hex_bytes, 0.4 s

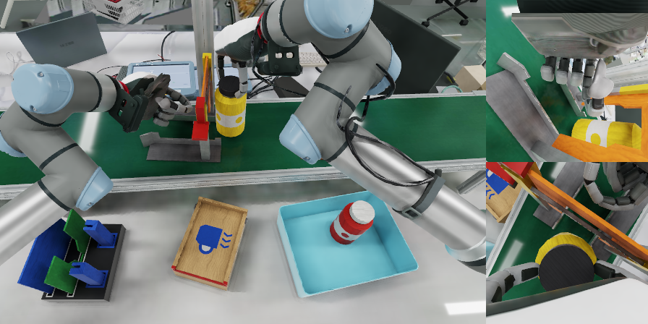R -9 459 540, -22 96 -14, -55 0 83, 59, tips -28 80 213, -27 160 215, -33 93 138, -54 91 136, -77 93 132. L -110 547 534, 93 38 -2, -18 49 85, 0, tips 4 121 187, 7 136 191, 21 107 130, 41 110 127, 63 116 119. Camera 825, 4 83 56, 100 -5 0

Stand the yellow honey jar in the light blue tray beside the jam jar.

7F97FD802800800800E48800800800800800800800800800800800800800800800800800800800800800FFF800800800800800800800800800800800800800800800
